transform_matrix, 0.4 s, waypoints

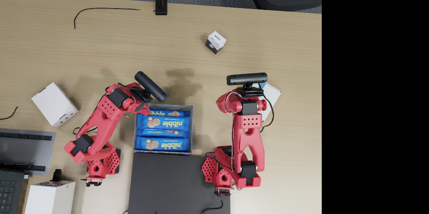R 185 -174 159, 39 4 -92, -48 86 -16, 44. L 157 55 164, 27 -21 -94, 93 33 19, 44. Camera 3 -3 700, 25 2 -97, 7 -100 0
right matrix: -0.787 -0.480 0.389 0.185 -0.505 0.862 0.043 -0.174 -0.356 -0.163 -0.920 0.159; gripper: 0.044
left matrix: -0.266 0.926 0.268 0.157 0.922 0.326 -0.211 0.055 -0.283 0.191 -0.940 0.164; gripper: 0.044

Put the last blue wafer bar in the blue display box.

right matrix: -0.787 -0.480 0.388 0.185 -0.505 0.862 0.043 -0.173 -0.355 -0.162 -0.921 0.159; gripper: 0.043
left matrix: -0.482 0.819 0.312 0.177 0.829 0.541 -0.139 0.106 -0.283 0.192 -0.940 0.163; gripper: 0.043
